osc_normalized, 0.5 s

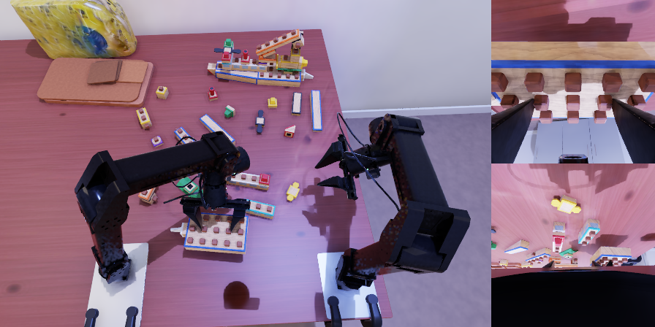R 233 -220 155, -3 71 -71, -100 -3 1, 48. L 105 45 94, -53 0 -85, -5 -100 3, 77. Camera -110 -43 851, 47 2 -88, 4 -100 0

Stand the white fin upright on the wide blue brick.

[0.000, 0.000, 0.000, 0.000, 0.000, 0.000, -0.13, -0.002, 0.005, -0.178, 0.000, -0.008, 0.011, 0.18]
